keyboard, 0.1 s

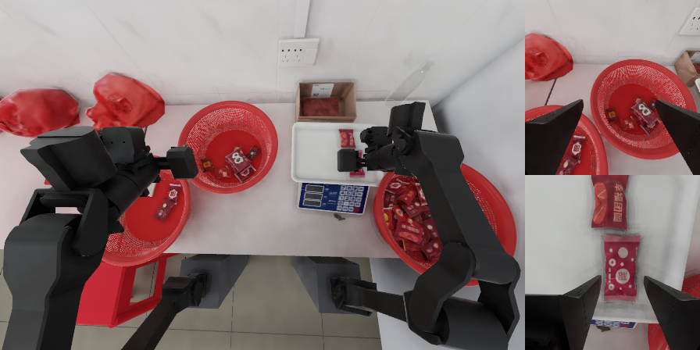R 280 536 190, 2 97 24, 100 -1 -2, 51. L -240 364 172, 0 64 77, 100 -1 1, 86. Camera 660, -5 96 28, 100 5 0

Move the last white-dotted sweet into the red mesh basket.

R> f4 w1
